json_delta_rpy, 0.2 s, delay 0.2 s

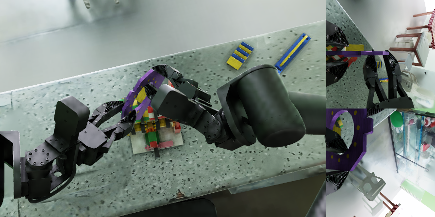R 442 -43 358, 75 43 -50, 65 -62 44, 32. L 370 37 356, 54 -62 -56, -72 -69 7, 28. Camera 148 -13 1018, 31 -5 -95, -17 -99 0

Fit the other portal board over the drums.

{"right": {"grip": 0.00}, "left": {"position": {"x": 0.6, "y": 0.4, "z": 0.1}, "grip": 0.00}}
